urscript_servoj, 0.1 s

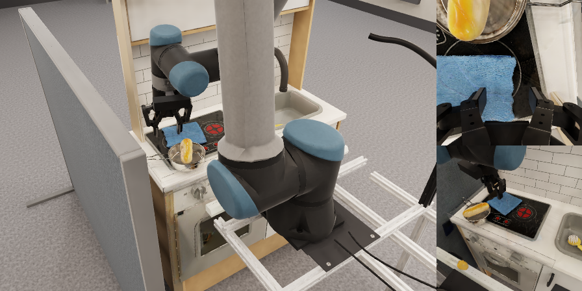R joints -183 -80 136 -153 -89 -167, 430 112 104, 13 0 -99, 27 96 4, 53. Camera -386 464 692, 68 -44 -59, -54 -84 0
servoj([-3.1985, -1.4009, 2.3749, -2.6756, -1.5604, -2.9224])
rq_move(97)

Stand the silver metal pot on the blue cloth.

servoj([-3.1800, -1.4293, 2.3804, -2.6473, -1.5648, -2.7796])
